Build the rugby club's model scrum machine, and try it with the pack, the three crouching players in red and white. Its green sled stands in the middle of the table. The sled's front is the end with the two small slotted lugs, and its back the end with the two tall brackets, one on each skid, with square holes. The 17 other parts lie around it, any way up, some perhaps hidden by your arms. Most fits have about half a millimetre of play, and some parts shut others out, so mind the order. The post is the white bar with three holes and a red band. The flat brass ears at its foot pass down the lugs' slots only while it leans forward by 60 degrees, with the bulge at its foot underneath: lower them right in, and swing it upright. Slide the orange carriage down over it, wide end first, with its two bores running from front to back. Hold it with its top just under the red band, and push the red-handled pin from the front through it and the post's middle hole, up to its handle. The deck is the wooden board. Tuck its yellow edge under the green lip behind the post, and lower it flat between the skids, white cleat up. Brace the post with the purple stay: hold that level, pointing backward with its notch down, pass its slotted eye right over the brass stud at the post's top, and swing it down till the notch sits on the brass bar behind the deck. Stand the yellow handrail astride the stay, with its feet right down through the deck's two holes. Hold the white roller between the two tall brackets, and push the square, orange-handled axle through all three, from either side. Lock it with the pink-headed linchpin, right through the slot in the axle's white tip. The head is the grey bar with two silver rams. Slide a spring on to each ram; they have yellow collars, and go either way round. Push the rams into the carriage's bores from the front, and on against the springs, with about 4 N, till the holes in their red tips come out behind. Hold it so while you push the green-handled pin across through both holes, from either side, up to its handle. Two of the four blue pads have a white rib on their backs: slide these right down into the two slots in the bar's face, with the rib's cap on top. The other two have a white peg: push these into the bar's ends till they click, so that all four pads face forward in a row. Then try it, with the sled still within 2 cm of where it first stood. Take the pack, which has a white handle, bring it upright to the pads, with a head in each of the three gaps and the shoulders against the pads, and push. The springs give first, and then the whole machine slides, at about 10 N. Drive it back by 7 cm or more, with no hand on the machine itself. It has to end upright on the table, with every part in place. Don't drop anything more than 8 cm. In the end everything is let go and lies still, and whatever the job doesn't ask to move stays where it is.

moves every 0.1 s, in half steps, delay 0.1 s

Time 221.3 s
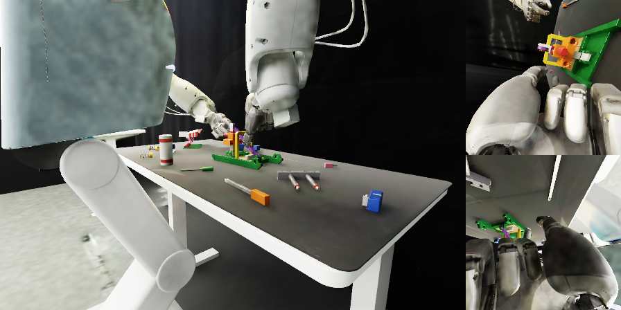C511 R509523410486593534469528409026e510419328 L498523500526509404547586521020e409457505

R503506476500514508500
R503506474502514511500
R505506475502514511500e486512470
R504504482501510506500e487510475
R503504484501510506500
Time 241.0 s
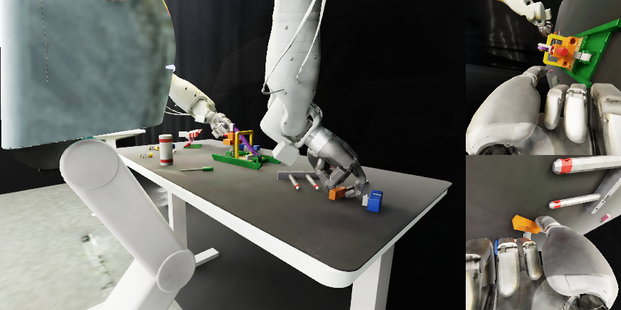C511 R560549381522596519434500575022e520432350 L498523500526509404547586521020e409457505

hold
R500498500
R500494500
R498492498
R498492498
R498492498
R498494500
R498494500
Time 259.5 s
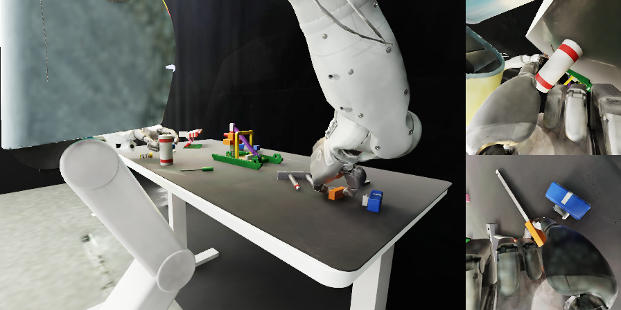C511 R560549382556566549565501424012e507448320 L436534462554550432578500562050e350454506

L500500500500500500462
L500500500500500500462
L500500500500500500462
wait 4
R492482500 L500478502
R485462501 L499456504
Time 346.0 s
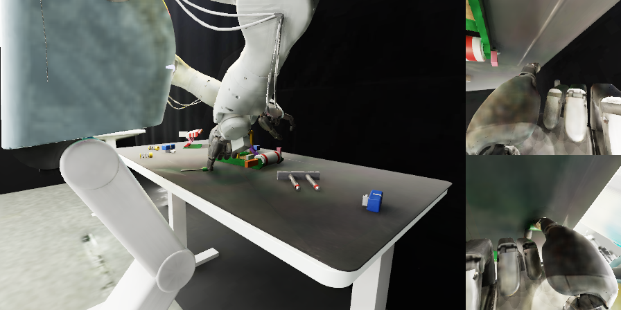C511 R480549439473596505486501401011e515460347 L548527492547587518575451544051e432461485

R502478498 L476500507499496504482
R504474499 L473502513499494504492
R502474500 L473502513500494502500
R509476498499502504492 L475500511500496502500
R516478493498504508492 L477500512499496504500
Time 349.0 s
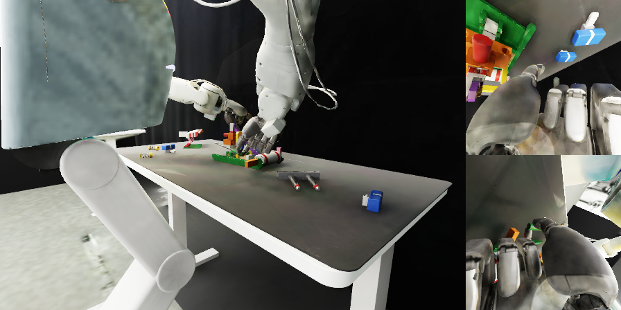C511 R505534427437577505445460427011e514451334 L509527508527594519569467564034e397468505

R520500492491516504492 L473502513500496502500
R518500492491514502492 L474500515499496504500
R518498492491514502492 L475502513497496504500
R518498492491514502492 L475500513498494502500
R518498492491516502492 L475502513499494504500e475516495
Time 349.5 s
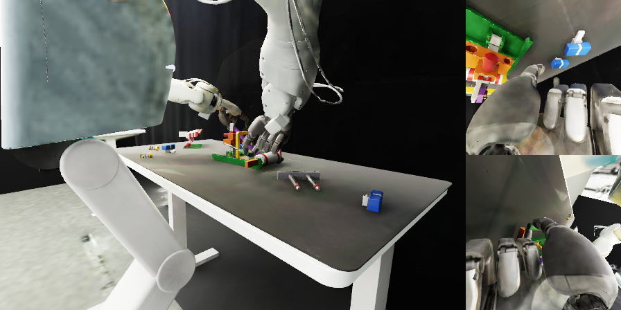C511 R509534425435576507438453438011e513450332 L503527511525595519568469567034e391470505

R518498492491516502492 L475502513
R518500492489514502492 L474500515500496502500
R518500492489514502492 L474502515497496504500
R518498493492516500492 L475502513497496504500
R518498492492516500492 L475500513499496504500e477514493
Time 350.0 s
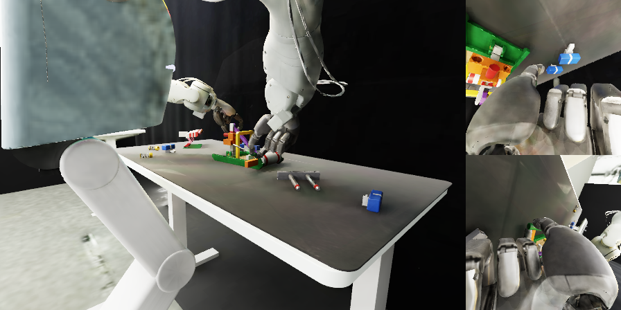C511 R514534423435576510430446453011e513449331 L496527515521596519566472570034e385472504

R518498492492516500492 L473500513499496504500e476518489
R518500493490514498492 L473504511497496504500
R518500493490514498492 L475502513499494504500
R516498493492516498492 L475500513499494504500
R516498493492516498492 L473500513e475514491
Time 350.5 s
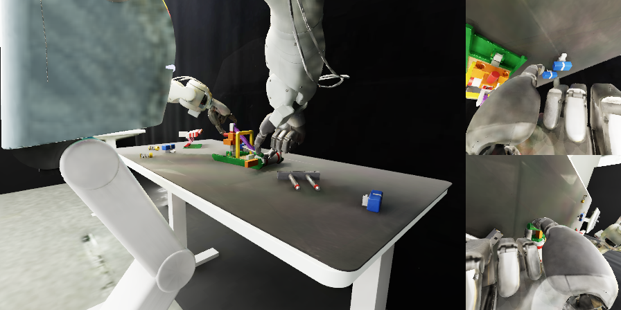C511 R519534420438577512424444467011e513449330 L490527518518597518564474573034e380474504

R518498493492516498492 L473502513500496502500e474518486
R518498493490516498492 L473504511497496504500
R518500492490514498492 L475500513497496504500
R516500493493514496492 L473500513499496504500
R516498493493516496492 L473500511499494504500e479516485
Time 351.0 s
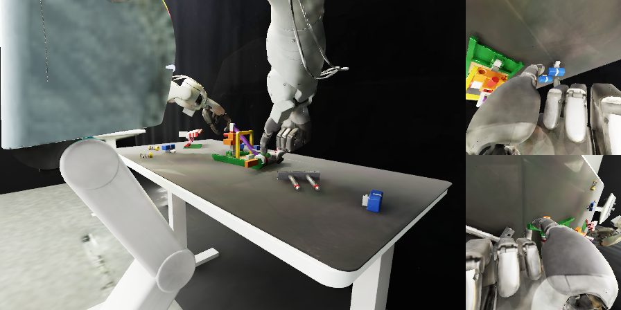C511 R524534418442580514419444484011e513447330 L483527521514597518561477576034e374475502

R518498493493516496492e505484505 L473502513499494504500e479520481
R518500493493516496492e507480508 L474504507
R518498493493514496492 L473500511498496502500
R516498493491514496492 L473500511497496504500
R517498495491516494492e519438535 L475500511499496504500e483514484
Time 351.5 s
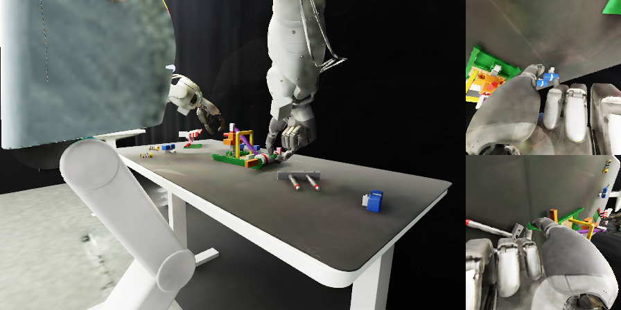C511 R528534416446583516416445501011e514441333 L476527524511598517559480578034e368477500

R519496496493514492492 L475500511499496504500e482520480
R515498495493514494492 L474504505497496504500
R515498495493516494492 L474502509500496502500
R517498495493514494492 L471502510499496504500
R516498493493514494492 L471500510497496504500e482510486
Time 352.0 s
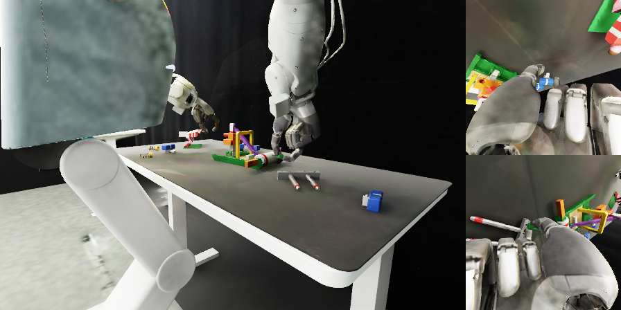C511 R532534414453586517415450516011e517429340 L470527526508598516557482581034e364478498

R516498493493516494492 L474500509498494502500e482516480
R515500495493514494492 L474504505497496504500
R515500495493514492492 L474500509499496504500
R516500493493516492492e500468541 L474500509499496504500
R516500493493514492492 L472502506499496504500e483512482
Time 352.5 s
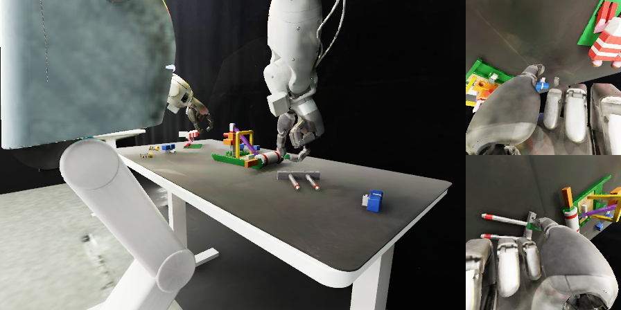C511 R537534412461590518416457533011e518421350 L462527529504599515553485583034e359479496

R515498495493514492492 L472500506500496502500e482516478
R516500493493516494492 L473502503498496502500
R515500495495514493492 L472500506497496504500
R516500493495514493492 L470502506497496504500
R516500493493516492492e495480542 L473502504499494504500e486510481
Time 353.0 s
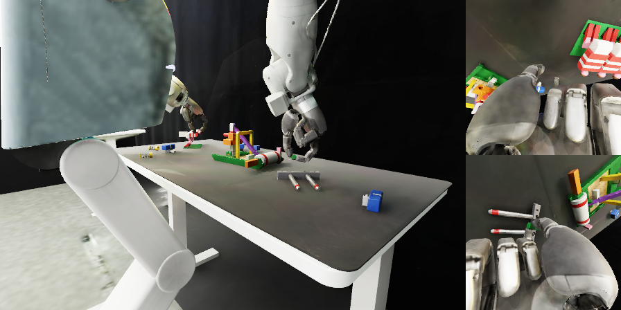C511 R541534410469593518418464545011e518416358 L455526530501599514551488585034e355479493

R516500493493516492492e493482543 L473500504499494504500e486516477
R515500495495514493492 L474502499
R515500495495514493492 L473500501500496502500
R514502493495514493492e493490535 L473500501499496504500
R514502493494514491492e492490539 L471502500497496504500
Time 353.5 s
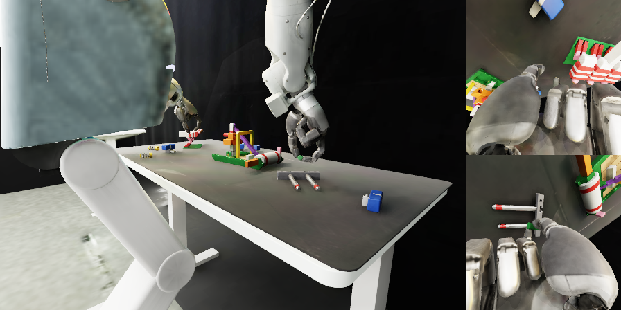C511 R545535408478596517424473559011e517413367 L447526531498599513547490588034e350480490

R515500495494514491492 L471500500497496504500e484510478
R514500493495516493492 L471500500499496504500e487514475
R514500493497516493492 L472504496497496504500
R516502493496516491492e490496537 L471502500499496504500
R514502493496514491492e489496541 L471502500500496502500
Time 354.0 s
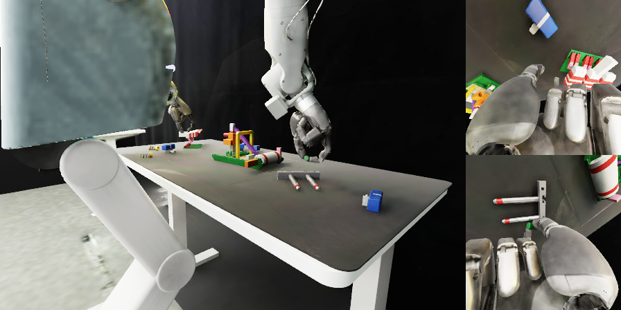C511 R549535406489598515432481571011e515412374 L440526531494599511544493590034e346480486

R513502495496514491492 L472502498498496502500
R516502493498516491492 L472502498497496504500e488508479
R514502493498516491492 L472500498499496504500e489512475
R513502495495514493492e487500540 L475502495499496504500
R513502495497514493492e484498546 L474504499499496504500
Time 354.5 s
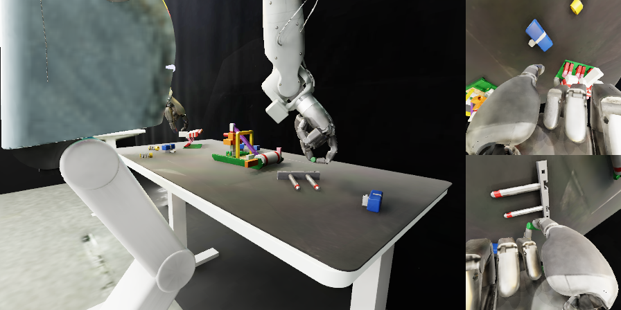C511 R553535404499599513442489581011e514413380 L433526530491599510541495591034e341480482

R515502495498514491492 L471504500498494502500
R514502493498516491492 L471504500498494502500
R511502494498516491492 L474504499499496504500
R513504495498514491492e489508534 L473504501499496504500
R514504493500514492492e486508540 L471504502497496504500e490504481
